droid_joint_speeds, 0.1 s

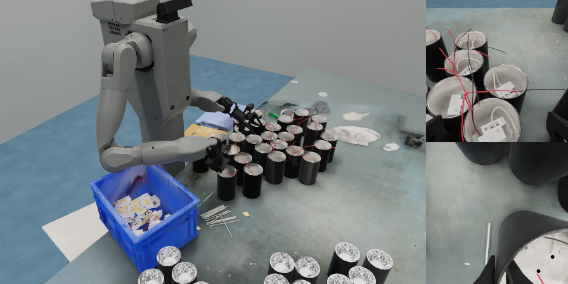R joints -10 -31 46 106 35 -41 72, 385 -20 134, -3 34 -94, 100 6 -1, 9. L joints -32 4 3 -125 4 25 1, 439 248 263, 93 0 -38, 0 -100 0, 90. Camera 1096 -1131 1212, -46 68 -56, 83 56 0

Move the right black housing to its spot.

[-0.03, -0.03, 0.00, 0.18, 0.02, -0.12, 0.14, 1.00, 0.00, 0.00, 0.00, 0.00, 0.00, 0.00, 0.00, 0.01]
